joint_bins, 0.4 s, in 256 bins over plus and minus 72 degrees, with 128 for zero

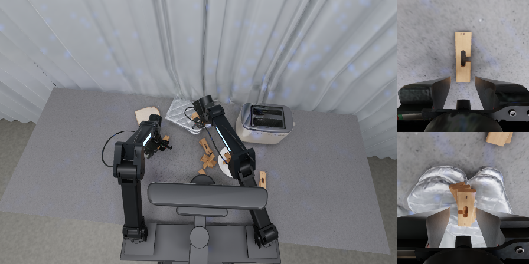R joints 24 158 147 -55 -3 -13, 553 3 92, 31 21 -93, -60 80 -3, 38. L joints -3 132 88 -43 0 -155, 422 234 35, 1 0 -100, -47 -89 -1, 41. Camera 73 25 1054, 39 0 -92, 3 -100 1

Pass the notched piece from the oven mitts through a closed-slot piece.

128 128 128 127 128 128 114 128 128 128 128 128 128 126
